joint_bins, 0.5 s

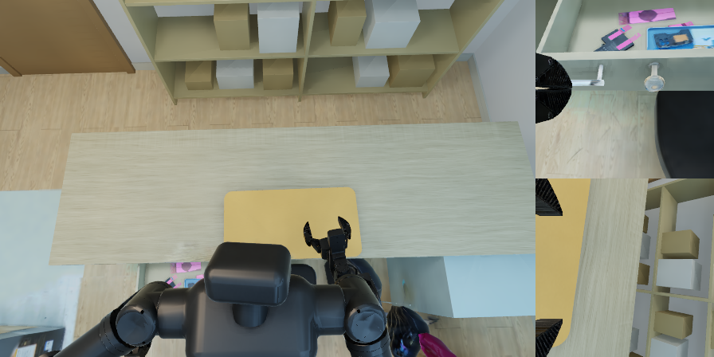R joints 58 -15 -3 -144 -9 23 -2, 277 -230 219, 83 11 -55, 15 -99 3, 105. L joints 64 55 -32 -83 -30 13 40, -124 438 4, 49 0 -87, -87 1 -49, 0. Camera 46 -44 1406, 31 1 -95, -2 -100 -1

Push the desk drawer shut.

128 128 128 128 128 128 128 255 94 108 116 171 119 109 124 0
